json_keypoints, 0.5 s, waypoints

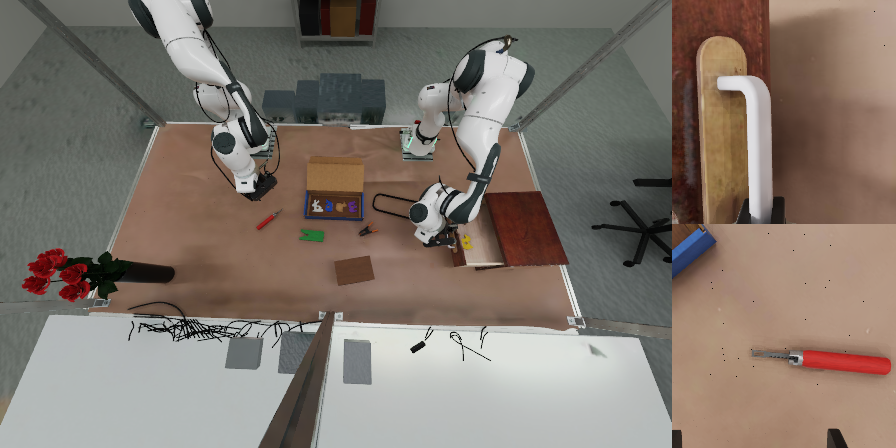R 433 -319 222, 0 1 -100, 76 -65 -1, 81. L 592 543 151, 1 66 -75, 2 -75 -66, 13. Camera 854 35 1063, -31 -2 -95, -2 100 -1
{"right": {"points": [433.2, -320.0, 342.4, 394.8, -286.4, 222.7, 471.1, -352.1, 222.1]}, "left": {"points": [590.6, 463.7, 241.3, 592.0, 530.5, 140.3, 591.2, 555.0, 161.8]}}

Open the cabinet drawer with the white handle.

{"right": {"points": [433.2, -320.2, 342.4, 395.1, -287.0, 222.6, 471.1, -352.3, 222.2]}, "left": {"points": [596.7, 443.9, 238.6, 593.0, 512.8, 139.9, 592.3, 528.5, 153.0]}}
